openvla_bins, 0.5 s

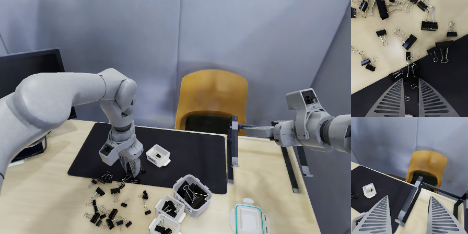R 256 32 757, -28 0 96, 94 -19 27, 88. L -164 202 944, 0 73 68, -82 -39 42, 30. Camera 800, 3 -76 -65

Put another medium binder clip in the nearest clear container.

128 128 128 128 128 128 192 129 106 109 128 128 128 47
